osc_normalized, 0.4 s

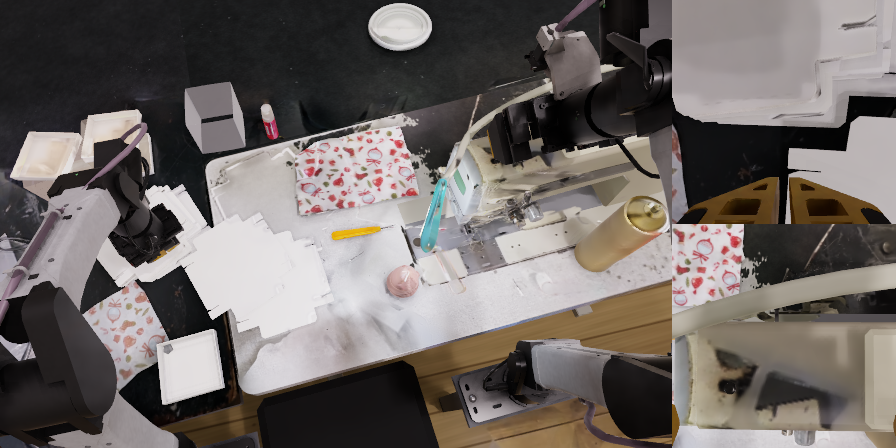R 278 -315 301, 47 0 -88, 1 -100 0, 94. L 369 260 63, 9 6 -99, 40 -92 -2, 3. Camera 5 -2 780, 41 -5 -91, -25 -97 -5

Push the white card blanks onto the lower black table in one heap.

[0.000, 0.000, 0.000, 0.000, 0.000, 0.000, -1.00, 0.044, -0.014, -0.248, -0.009, 0.012, 0.008, 0.93]
